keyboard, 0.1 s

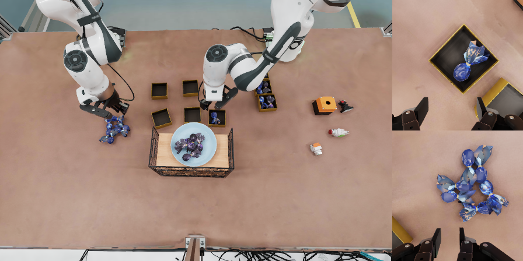R -365 819 405, 0 100 0, -94 0 33, 30. L 61 867 463, 0 100 -1, -73 0 -68, 73. Camera 934, -2 94 35, 100 2 0

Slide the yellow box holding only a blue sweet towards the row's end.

R> x1 L> s3 x1
